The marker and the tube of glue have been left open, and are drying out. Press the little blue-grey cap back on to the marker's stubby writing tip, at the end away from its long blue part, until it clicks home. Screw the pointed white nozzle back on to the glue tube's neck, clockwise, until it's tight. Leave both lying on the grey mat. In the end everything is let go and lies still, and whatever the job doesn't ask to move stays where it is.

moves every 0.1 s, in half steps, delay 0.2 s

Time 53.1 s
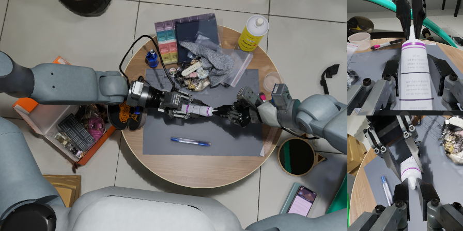C580 R527735294424564515546536581018e613613243 L526741295595523479478501402032e392659298

R518486496 L492524503502500506490
R521482495 L491536503501500510490
R522478496 L492536503502498518490
R520478497 L493532505504496524490
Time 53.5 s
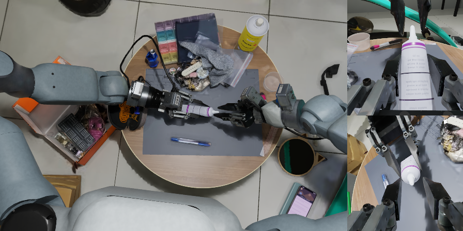C580 R530733294424564515546537581029e614612240 L526742295595524478477501403032e393659298

R516482498 L496518499505500520490
R516482498 L495522498506500523490
R518478496 L494530500506498530490
R515480499 L496520495504498524490
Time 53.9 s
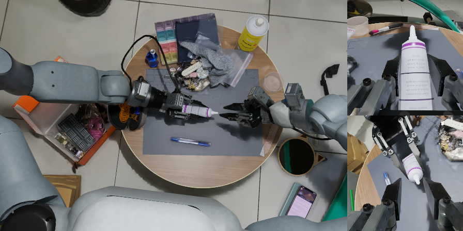C580 R533730293424564515546537581029e614609236 L525747296591538481479500402032e394655299

R513480500 L497520497504498522490
R512480498 L493526498505498526490e528464513
R512480498 L496522499504500524490e533464514
R508486497 L496514499503500516490
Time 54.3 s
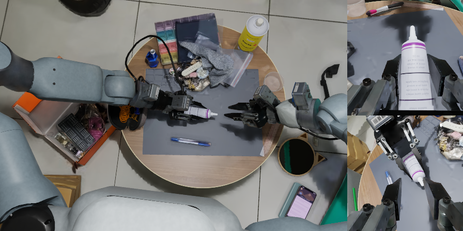C580 R536726293424564515546536581029e614607232 L525752296583554484481500402032e397649301

R502494499 L494518502503498514490
L494522500502498518490
L496522499502498518490
L496518501503498516490
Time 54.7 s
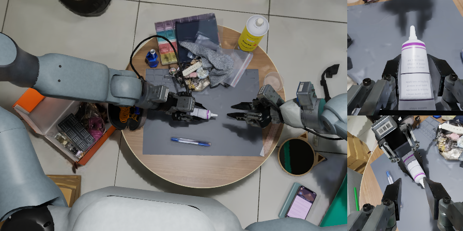C580 R537724292424564515547536581029e613605230 L525755295576564485481500402032e401644303

L494516502503500514490
L496512501503500508490
L498512505
L494516502
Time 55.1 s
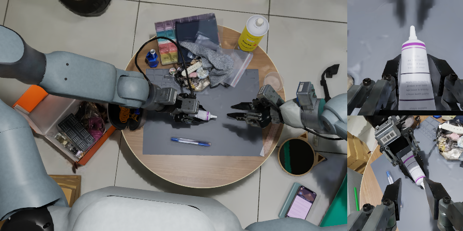C580 R537724292424564515547536581029e613605230 L525758295569571487482500402032e406642305

L494518502
L494518506
L494518506
L494518506
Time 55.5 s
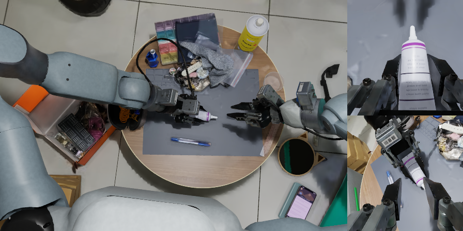C580 R537724292424564515546536581029e613605230 L525760295569571487482500402032e407642305

L495518504
L493518505
L493518505
L494518506
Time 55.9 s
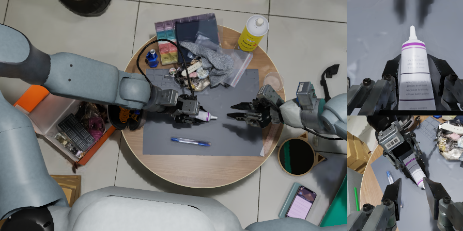C580 R537724292424564515546536581029e613605230 L525761295569571487482500402032e407644305

L496518506
L493514505
L493510505
L493508505
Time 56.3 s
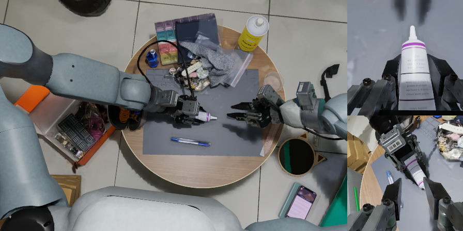C580 R537724292424564515546536581029e613605230 L525763295569571487482500402032e408645306

L493506505
L493506505
L496506506
L498504505
L498502501
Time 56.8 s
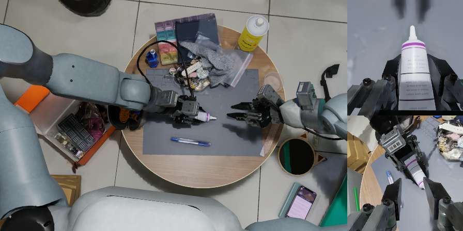C580 R537724292424564515546536581029e613605230 L525764295569571487482500402032e408645306

L498502501
hold
L498502501499500503522
L498502501499500503522
L500500500500500500520
L502498499500500500507
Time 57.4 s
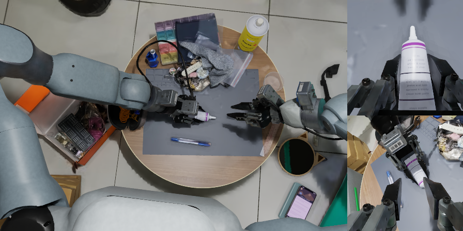C580 R537724292424564515546536581029e613605230 L524765295568572487482500402040e408645306

hold
hold
hold
hold
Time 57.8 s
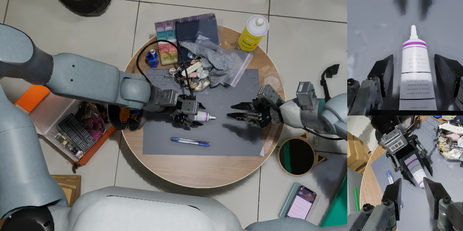C580 R537724292424564515546536581029e613605230 L524765295568572488482500402053e408645306

L496486499
L490472501
L482450504
L476438504
L473424503
L472418504
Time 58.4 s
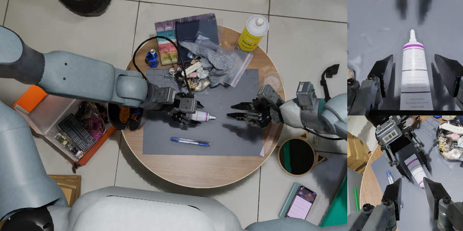C580 R537724292424564515546536581029e613605230 L522758296568572487482500402053e404640304

L476426504
L480440503
L489470500
L496490499
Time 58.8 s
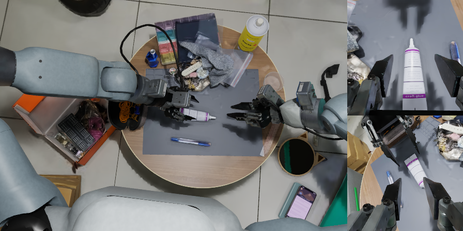C580 R537724292424564515546536581029e613605230 L517743297568572487482500402053e396630298

hold
hold
hold
hold
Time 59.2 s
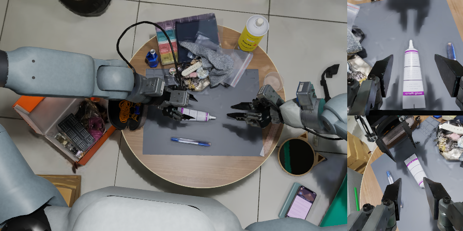C580 R537724292424564515546536581029e613605230 L516741297568572487482500402053e394628297

hold
hold
hold
hold
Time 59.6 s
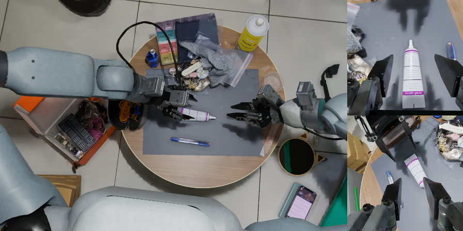C580 R537724292424564515546536581029e613605230 L516741297568572487482500402053e394628296

hold
hold
hold
hold
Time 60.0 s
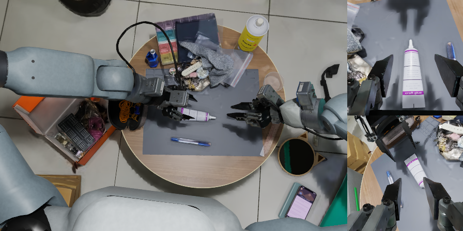C580 R537724292424564515546536581029e613605230 L516741297568572487482500402053e394628296

hold
hold
hold
hold
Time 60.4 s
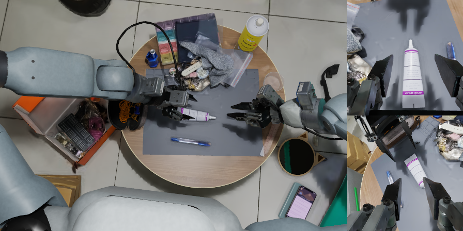C580 R537724292424564515546536581029e613605230 L516741297568572487482500402053e394628296

done
